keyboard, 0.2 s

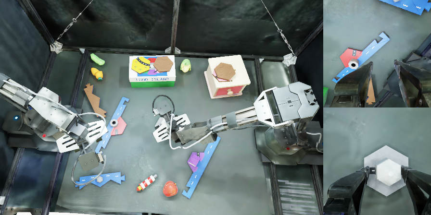R 24 866 308, -28 84 47, 85 -1 52, 50. L -238 739 197, -1 100 -1, -89 -1 -45, 34. Camera 890, 1 91 41, 100 -1 0

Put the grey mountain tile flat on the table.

R> d1
